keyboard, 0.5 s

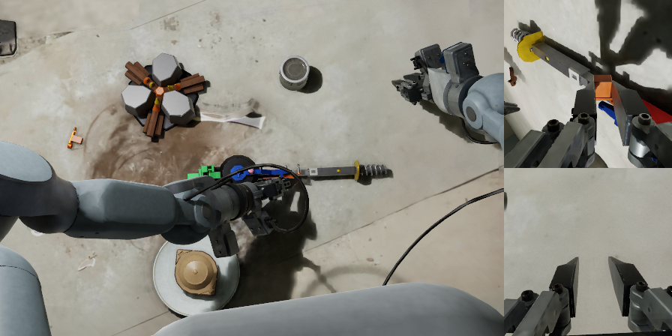R 308 1141 424, -29 85 44, 90 8 43, 28. L 79 1173 215, 66 68 32, -71 70 -4, 14. Camera 1204, 0 98 20, 100 0 0

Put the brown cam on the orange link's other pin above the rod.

R> d95 f9 s5 k6 e18 l5 L> x14
